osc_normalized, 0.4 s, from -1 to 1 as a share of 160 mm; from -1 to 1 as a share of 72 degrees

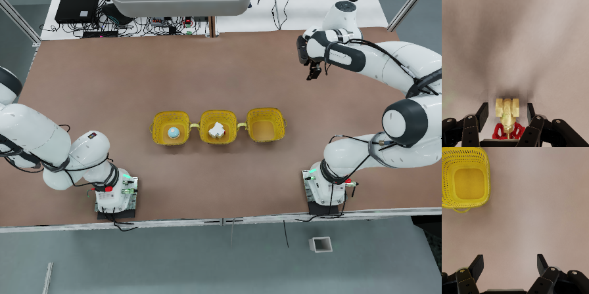R 434 -432 285, 4 3 -100, 100 2 4, 79. L 161 776 20, 18 -37 -91, 91 42 1, 60. Camera -303 -4 1197, 37 -1 -93, -3 -100 -1

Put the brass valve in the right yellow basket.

[-0.001, 0.000, 0.003, 0.000, -0.001, 0.000, -0.79, 0.000, 0.000, 0.000, 0.000, 0.000, 0.000, 0.55]
